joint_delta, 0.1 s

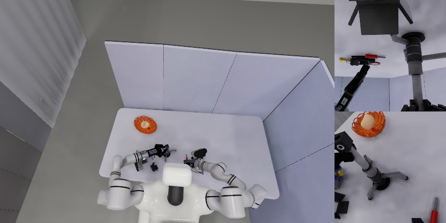R joints 9 94 -134 -104 -138 -41 202, 285 -80 44, 34 51 -79, 45 -83 -34, 0. L joints 0 -114 92 71 78 64 -257, 340 54 131, 45 -85 -27, 89 46 1, 15. Camera -119 42 1399, 50 1 -86, 6 -100 2

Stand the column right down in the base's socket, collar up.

L494515529486466479518485
